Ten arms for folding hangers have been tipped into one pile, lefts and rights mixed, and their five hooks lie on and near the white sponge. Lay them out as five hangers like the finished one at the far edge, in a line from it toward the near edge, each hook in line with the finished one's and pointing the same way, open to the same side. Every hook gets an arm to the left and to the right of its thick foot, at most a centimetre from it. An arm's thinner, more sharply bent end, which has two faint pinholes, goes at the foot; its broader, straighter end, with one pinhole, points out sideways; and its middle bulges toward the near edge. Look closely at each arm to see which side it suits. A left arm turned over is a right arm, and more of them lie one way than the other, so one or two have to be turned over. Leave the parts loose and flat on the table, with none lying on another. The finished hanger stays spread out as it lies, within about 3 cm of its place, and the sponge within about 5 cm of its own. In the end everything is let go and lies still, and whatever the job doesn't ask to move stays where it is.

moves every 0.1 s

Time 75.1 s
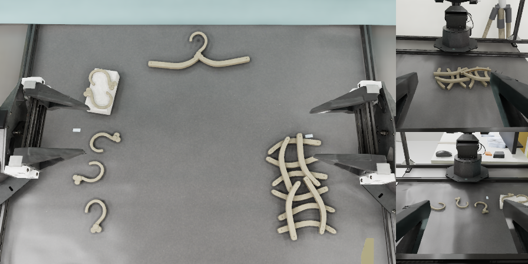C574 R547632287400500500500501600065 L459630289600498500500498400065

R500502499498500498500 L500502502499499502500
R500505498496499497500 L499505504497499504500
R501514494487498490500 L497514514491494512500
R503522490480498483500 L495522525486489519500
R504531486472500475469 L493530538478481526461
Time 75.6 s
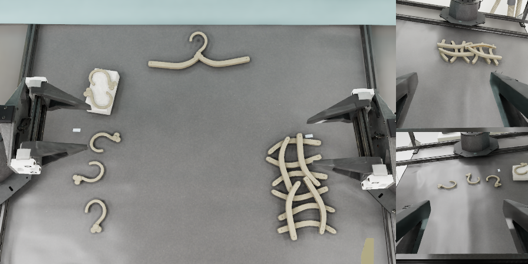C574 R548640285402517498501518598059 L458639294598518506509485402059

R504533483467502471468 L492534544472476530461
R504536482466506467482 L490537548470471531474
R504538481468508466500 L490539548470468532493
R503538482473512465500 L490539548470466531500
R503537483475515465500 L490539548471464530500
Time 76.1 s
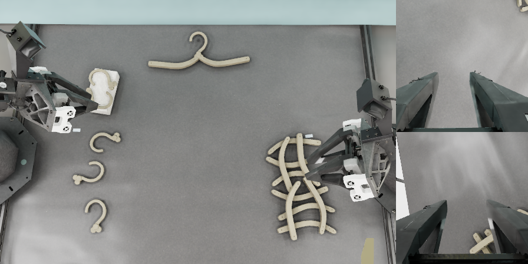C574 R552659276422562489535557575034 L453660315567570524565460435027

R503537482479517464500 L489540548471461529500
R503537483481520465500 L490538548472460527500
R503537482486523465500 L490538548473459527500
R504537482489524465500 L489537548474458526500
R504537482499527469500 L491531541478464523500
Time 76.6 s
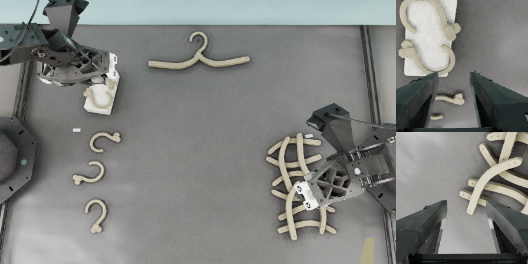C574 R555677269465593491585536538034 L446682334515598511599485504027

R503537483508530472500 L493525536483470519500
R502531484512524478500 L497513525490481512500
R500524488512520483500 L499503516495489506500
R498513494508513490500 L501496509499495501500
R497505496505507495500 L501494507
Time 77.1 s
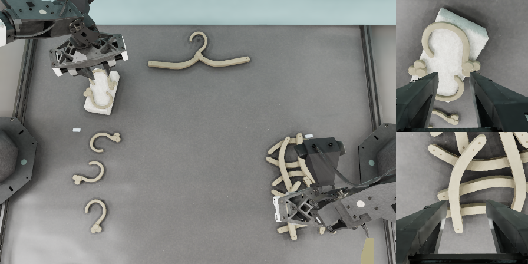C574 R557690263495599511600504508034 L444690341497600498596503527027

R496499498502502499500 L501492506
R496496499 L502491506502499498500
R496495499 L501492506
R496495499 L502492507
R496495499 L500492505
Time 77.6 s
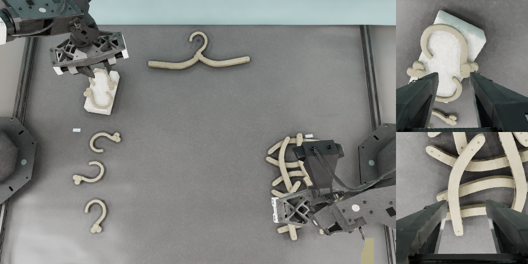C574 R557691263496599513600503507034 L444689342498600498596503528027

R496495499 L501494503
R497496500 L501495502
R499497500 L500497501
R499497500
R499498500
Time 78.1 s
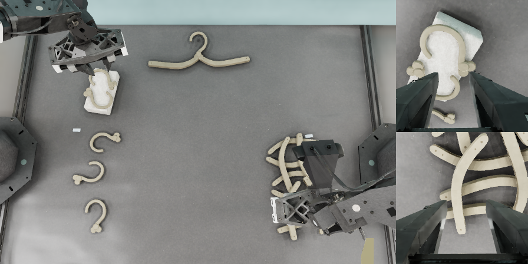C574 R556690263496599513600504507034 L445688342499600499596501528027

hold
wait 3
R498504499 L501506501
R497508497499501501500 L501512501500499500500
R495517496 L502521503499498500500
R495526495 L502529503
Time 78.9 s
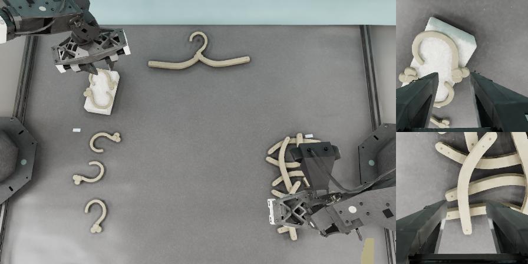C574 R554693262494599511600506506034 L446690344501600501596499528027

R496527497 L500529501498498502500
R498524498 L499525499
R500518500 L498520497
R503515500 L497516497
R504510501 L495512497
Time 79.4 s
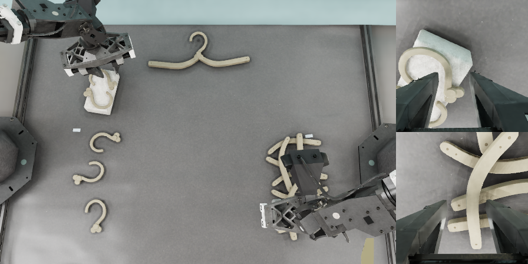C574 R552700260493599511600506506034 L447697345501600500596499530027

R504507502 L496509496
R505505502 L496508496
R505504502 L495507495
R505504502 L496507496
R505504502 L496507496
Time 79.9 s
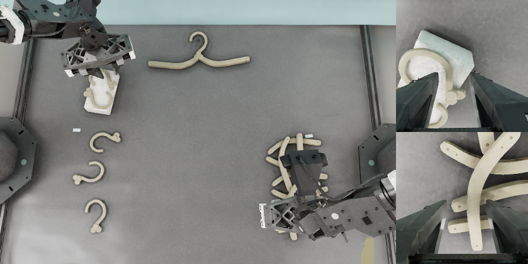C574 R551700260493599511600506506034 L447697345500600500595500530027

R505504502 L497505497
R505504502 L498504497
R503502501 L499502498
hold
hold
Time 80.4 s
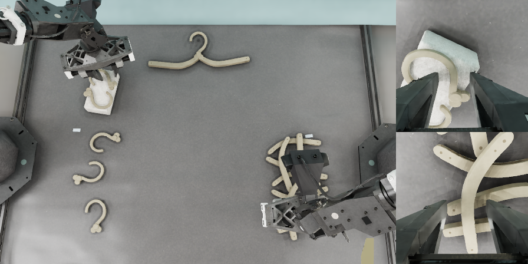C574 R553701261494599512600505506034 L446699344499600499595502530027

hold
hold
L500500500500501500473
L500500500500501500473
L500500500500500500485
L500500500500500500493
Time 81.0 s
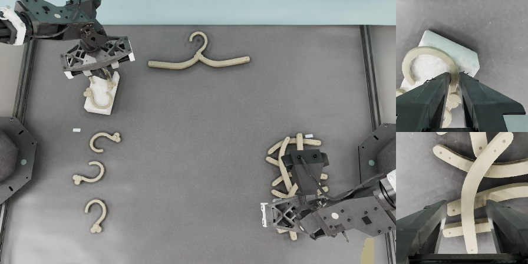C574 R553701261494599512600505506034 L446699344499600499595502530007

L500500500500500500493
L500500500500500500493
L500493500
L500487500
L506482501500503499493
L513478503501505498493
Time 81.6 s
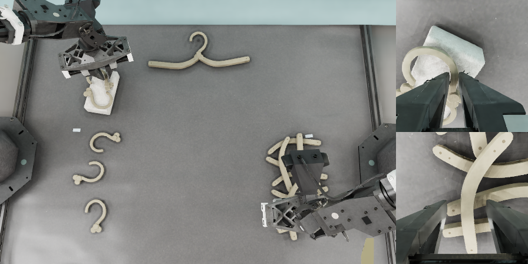C574 R553701261494599512600505506034 L445697343497600497596504529007

L532480503502513498493
L549483502502521498493
L564489500502528498493
L572493500501531498493
L577493501501531498493
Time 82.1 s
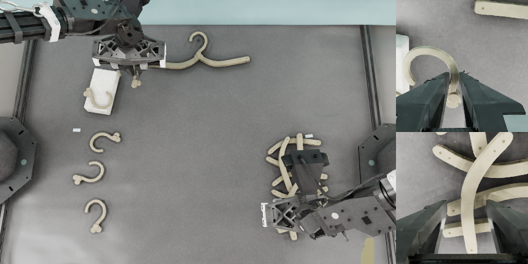C574 R553701261494599512600505506034 L465693344497600499600503497007

L578493500501530499493
L577493500502528499493
L576493500502528498493
L566496501502523497493
L558500501501519497493
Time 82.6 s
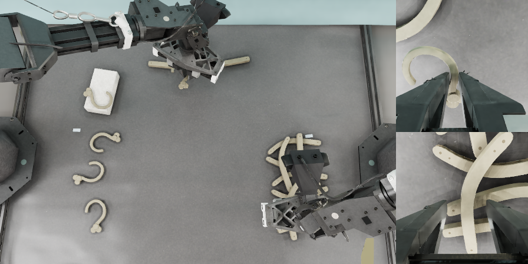C574 R553701261494599512600505506034 L499696343496600500588503452007

L539504501501512497493
L525507502502507497493
L514508502502503497493
L510507502501501497493
L509502502501501497493
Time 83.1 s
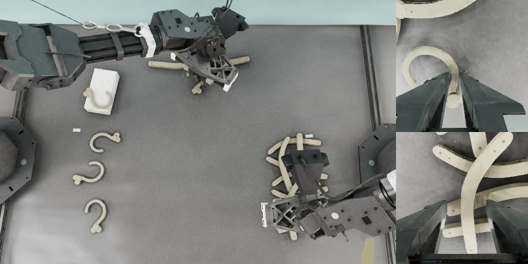C574 R553701261494599512600505506034 L506704343496600500584504445007

L508498501501501497493
L508493501501501496493
L508490501501501496493
L506490501501500497493
L505490501
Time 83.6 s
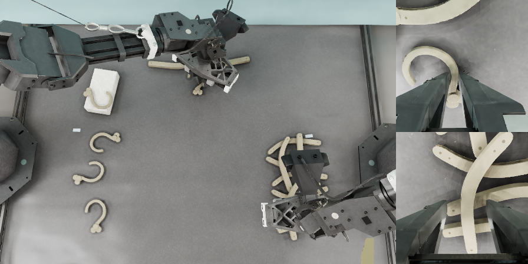C574 R553701261494599512600505506034 L506705343497600500583503445007

L506490501501500497493
L506490501501500497493
L504495500
L502500500
L502499499
L500498499
L499498499
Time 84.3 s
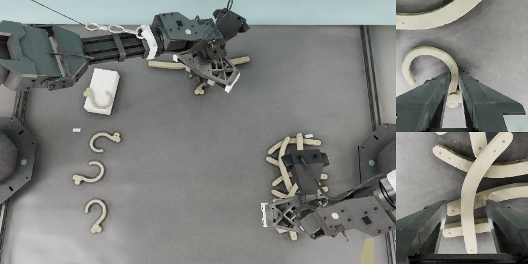C574 R553701261494599512600505506034 L507706343499600501584502445007

L499498498
L499498498
L500498499
L499498498
L499499498
hold
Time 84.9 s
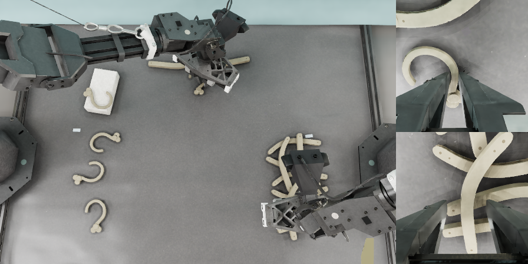C574 R553701261494599512600505506034 L507706343499600501584501445007

hold
hold
R500500500500499501465 L500499499500501500514
R500500500500500501465 L501499500500501500514
R500500500500500501480 L501499500500500500511
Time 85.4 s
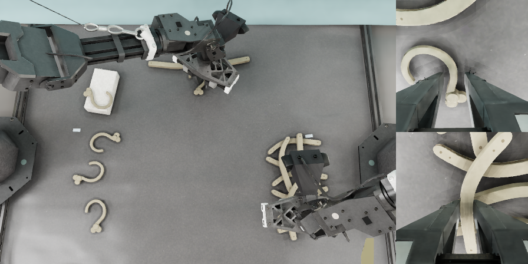C574 R553701261494599512600505506010 L507706343498600501583502445019

R500499500500500500490 L501498501
R500499501500500500490 L501499502
R500499500500500500490 L501498503
L501499502
R499492500 L501487502
R500486500 L501475502
R497483504500498500490 L498468500501496499500
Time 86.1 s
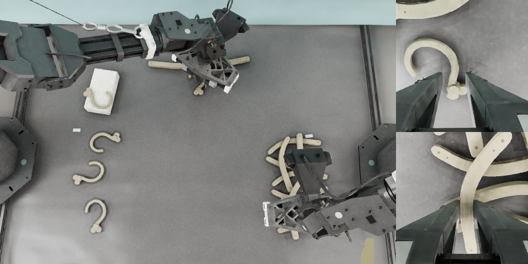C574 R554699261495599512600505506010 L506702342497600500584502445020

R494483507500495500490 L494467497501493498500
R485486520499488498490 L479475489501481498507
R479488533499482497491 L463484480500470499507
R473492547498477496491 L450492473500461500500
R470494552498473496491 L443498466500456500500
